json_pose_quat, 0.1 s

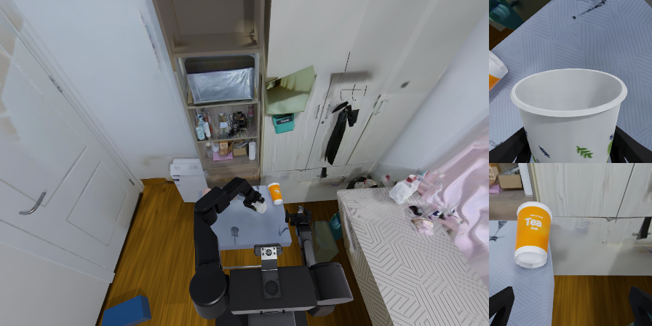R 440 -231 129, 93 0 -37, 2 -100 3, 100. L 493 -7 108, -21 -47 -86, -81 57 -12, 60. Camera -114 71 1222, 66 -1 -76, -4 -100 -2
{"right": {"position": [0.440, -0.231, 0.129], "rotation": [0.010, 0.826, 0.016, 0.563], "gripper": 0.100}, "left": {"position": [0.493, -0.007, 0.108], "rotation": [0.204, 0.431, -0.862, 0.170], "gripper": 0.060}}

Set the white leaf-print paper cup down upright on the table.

{"right": {"position": [0.439, -0.201, 0.140], "rotation": [-0.012, 0.825, 0.049, 0.562]}, "left": {"position": [0.491, 0.006, 0.101], "rotation": [0.246, 0.479, -0.818, 0.202], "gripper": 0.058}}
